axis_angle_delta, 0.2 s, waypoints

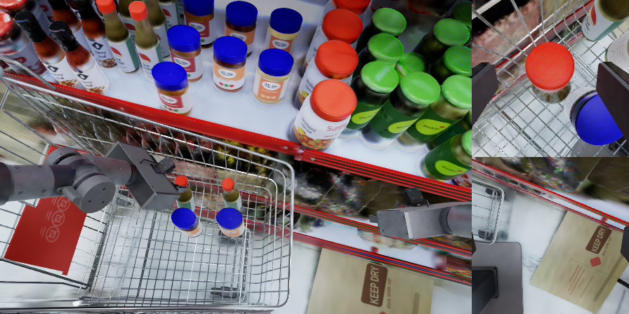R 372 -419 -58, 29 0 -96, -1 -100 0, 80. L 542 32 -154, 20 -47 -86, -86 -51 8, 54. Camera 255 -39 562, 42 -11 -90, -13 -99 6

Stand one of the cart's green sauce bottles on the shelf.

right position: -0.1 0.2 -0.1; rotation: -0.23 0.83 0.51 0.1
left position: 0.2 -0.5 -1.1; rotation: -0.72 0.48 0.50 0.5; gripper: 5.3
